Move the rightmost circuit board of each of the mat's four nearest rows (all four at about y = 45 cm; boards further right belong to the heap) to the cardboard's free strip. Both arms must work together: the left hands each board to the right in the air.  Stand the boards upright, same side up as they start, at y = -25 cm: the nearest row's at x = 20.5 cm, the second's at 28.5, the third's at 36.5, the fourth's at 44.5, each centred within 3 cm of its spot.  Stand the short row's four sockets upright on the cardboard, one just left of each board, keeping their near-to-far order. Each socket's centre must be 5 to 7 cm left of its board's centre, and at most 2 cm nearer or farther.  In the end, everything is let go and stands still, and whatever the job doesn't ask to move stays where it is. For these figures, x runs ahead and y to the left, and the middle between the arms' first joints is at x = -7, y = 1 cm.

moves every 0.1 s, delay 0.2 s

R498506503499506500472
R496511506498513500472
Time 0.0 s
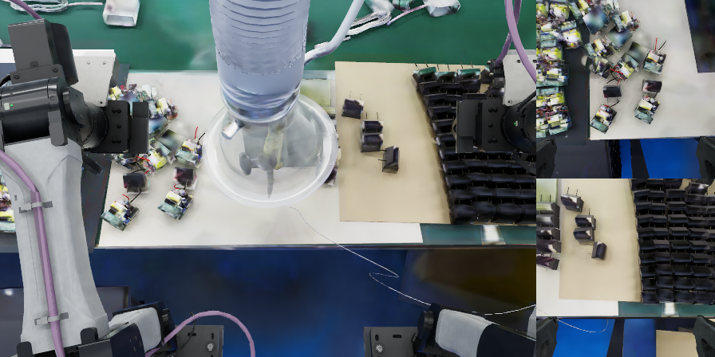C566 R575655338499588547600500503090 L439656337500589545600500500090

R492522512496525500485
R490530517495536501500
R491536521494546501500
R494538523495552502500
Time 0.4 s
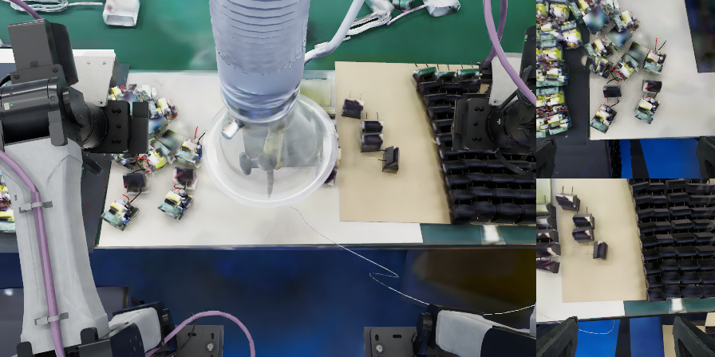C566 R571659340503590543600501492062 L439656337500589545600500500090

R495538523496557502500
R495539522497559502500
R493540522497561503500
R490538524499563503500
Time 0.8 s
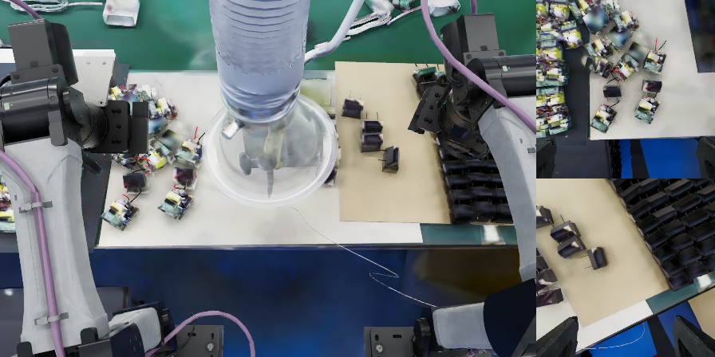C566 R565673347517594528587499451062 L439656337500589545600500500090

R489535524500563504500
R487535521500562504500
R488536515500556504500
R488538510500550505500
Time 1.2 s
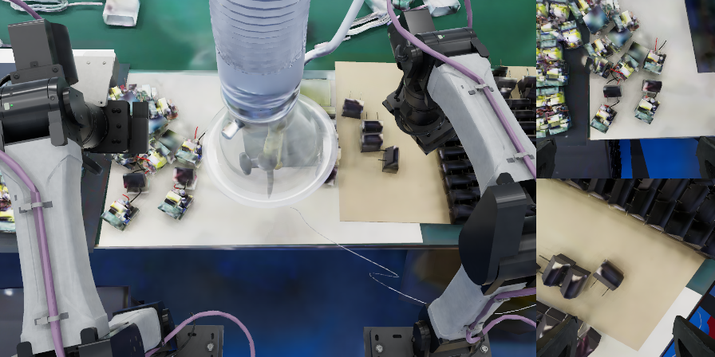C566 R560690357524597509540499408062 L439656337500589545600500500090

R489540505500540504500
R490542506501531503500
R493537503500521502500
R495533499499513501500
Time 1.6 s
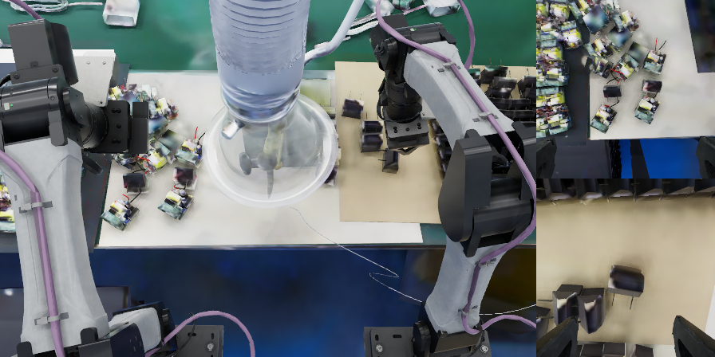C566 R557701361522597500503500400062 L439656337500589545600500500090

R497520497498507500500
R498511496498504500500
R499506495497502499500
R500505493496501499500
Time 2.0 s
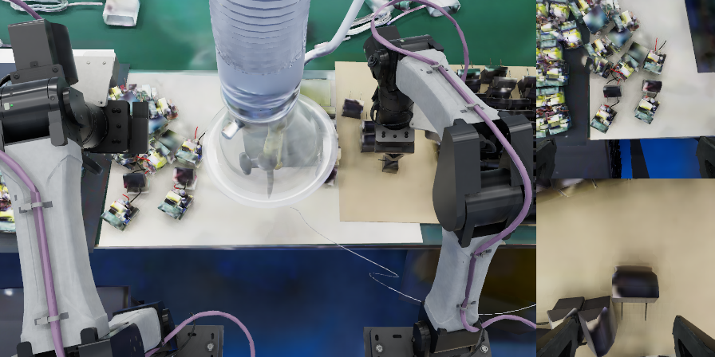C566 R556709363520598499489502401062 L439656337500589545600500500090

R500505491496500499500
R500505491495500499500
R500505491496500499500
R500503493496500499500
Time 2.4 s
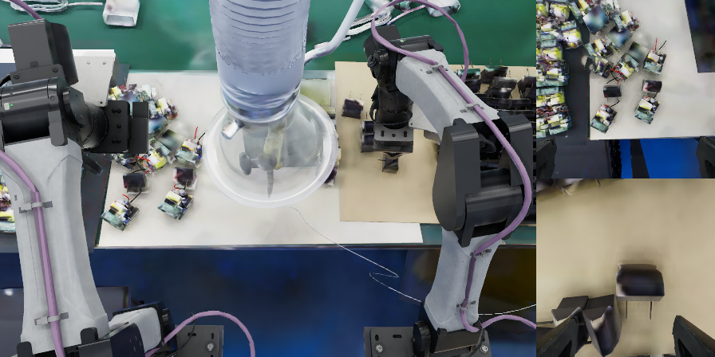C566 R556710363520598500488502401062 L439656337500589545600500500090

R501501494497500499500
R501500496
R501499498
hold
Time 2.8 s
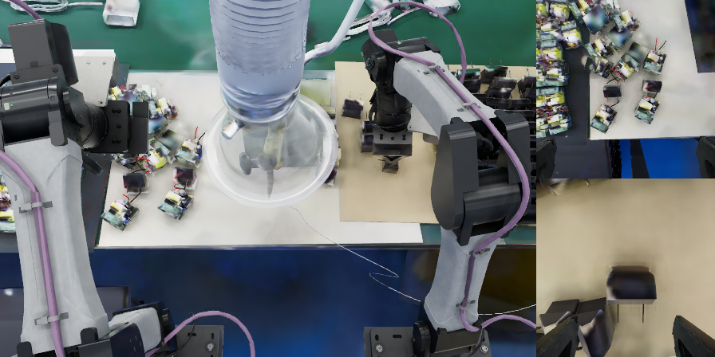C566 R556711361520598497488500401062 L439656337500589545600500500090

hold
hold
hold
hold
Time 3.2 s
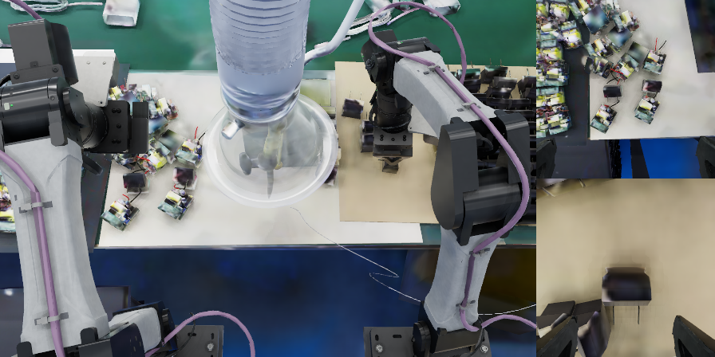C566 R556711361521598496488499401062 L439656337500589545600500500090

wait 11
R504509499
R507517498
R507530498
R506539498
R504535500
R503528502
R503515504
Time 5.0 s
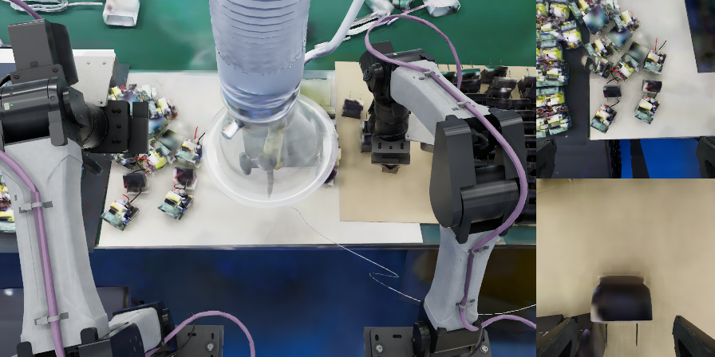C566 R556718359521598495488497401062 L439656337500589545600500500090

R503508503
R503506501
R504505498
R504505497
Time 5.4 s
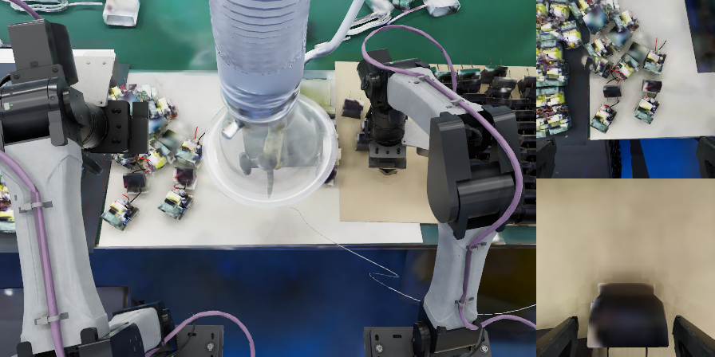C566 R556722361521598497488500401062 L439656337500589545600500500090

R504505497
R504504497499500500471
R503503499500500500471
R501502499500500500484
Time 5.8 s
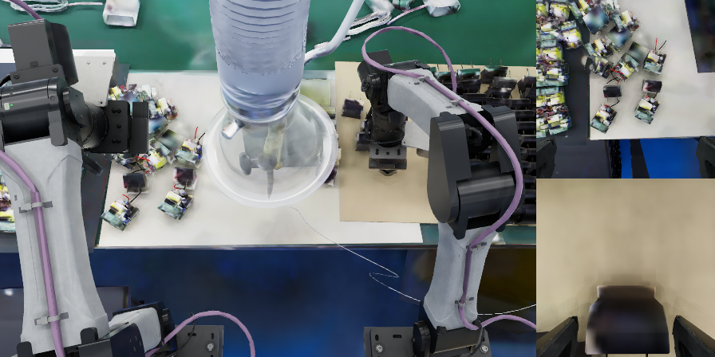C566 R556723360521598497488499401056 L439656337500589545600500500090

R501501499500500500493
R501501499500500500493
R501501499500500500493
R500492499
R500483499
R501466499
R501449499
R500446499501495500490
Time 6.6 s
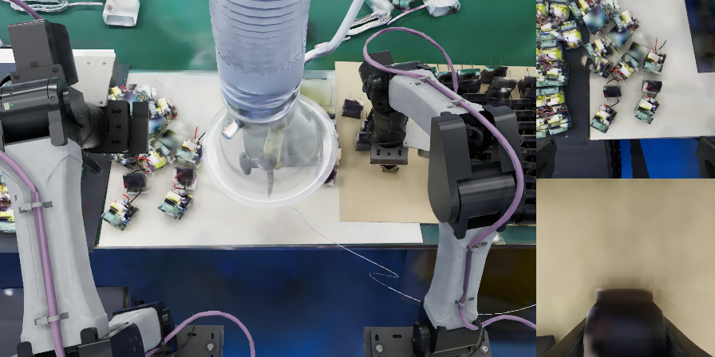C566 R557723360521598495488498401040 L439656337500589545600500500090

R499450495502489501490
R498465485501476500504
R497476480500466500500
R496484477500457500490
